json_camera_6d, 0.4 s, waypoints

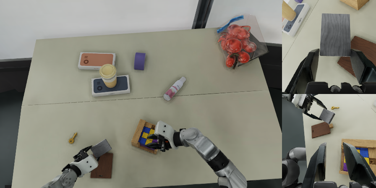R 29 175 891, -86 17 48, 19 -77 61, 25. L -184 235 974, 46 -39 79, 53 84 10, 47. Camera 1058, -2 -43 -90
{"right": {"position": [0.029, 0.175, 0.891], "rotation": [-0.469, -0.613, -0.635, 0.186, -0.772, 0.608], "gripper": 0.025}, "left": {"position": [-0.184, 0.235, 0.974], "rotation": [0.706, -0.377, -0.600, 0.534, 0.839, 0.103], "gripper": 0.047}}

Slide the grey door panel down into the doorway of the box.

{"right": {"position": [0.022, 0.174, 0.891], "rotation": [-0.485, -0.609, -0.628, 0.153, -0.766, 0.624], "gripper": 0.024}, "left": {"position": [-0.143, 0.223, 0.960], "rotation": [0.759, -0.045, -0.649, 0.341, 0.877, 0.338], "gripper": 0.034}}
